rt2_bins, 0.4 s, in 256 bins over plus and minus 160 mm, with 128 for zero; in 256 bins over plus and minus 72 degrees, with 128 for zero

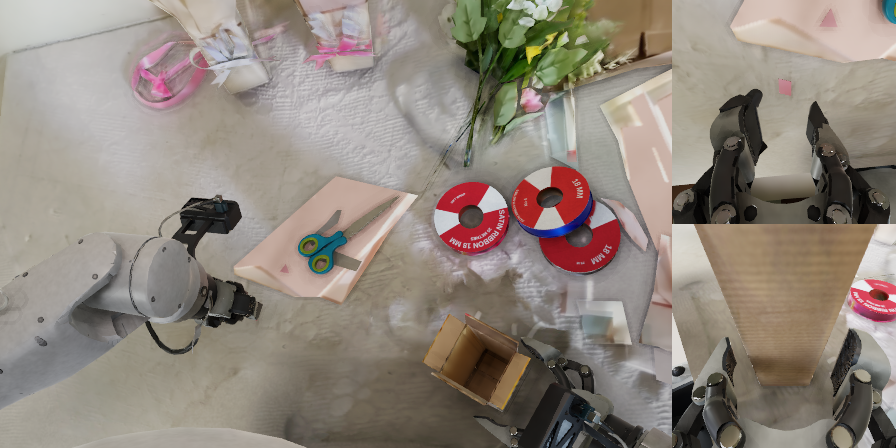R 183 -161 70, 58 80 -17, 81 -59 -1, 91. L 298 159 48, 4 -1 -100, -21 -98 0, 37. Camera 122 -218 855, 31 27 -91, -5 -95 -30

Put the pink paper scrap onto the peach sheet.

0 113 107 149 128 128 128 61 128 128 128 128 128 128 180
